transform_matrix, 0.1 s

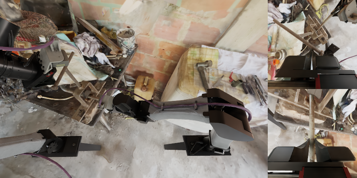R 209 110 25, 45 74 -51, 88 -26 39, 20. L 195 297 263, 44 -25 -86, -83 -48 -28, 0. Camera -24 -1 567, 52 -1 -85, -1 -100 0
right matrix: -0.157 0.881 0.447 0.209 0.625 -0.262 0.736 0.110 0.765 0.395 -0.509 0.025; gripper: 0.020
left matrix: 0.345 -0.831 0.438 0.195 -0.840 -0.481 -0.251 0.297 0.419 -0.281 -0.864 0.263; gripper: 0.000

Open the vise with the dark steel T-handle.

right matrix: -0.161 0.882 0.444 0.209 0.620 -0.259 0.740 0.111 0.768 0.394 -0.505 0.026; gripper: 0.000
left matrix: 0.434 -0.773 0.462 0.210 -0.794 -0.571 -0.208 0.237 0.425 -0.277 -0.862 0.264
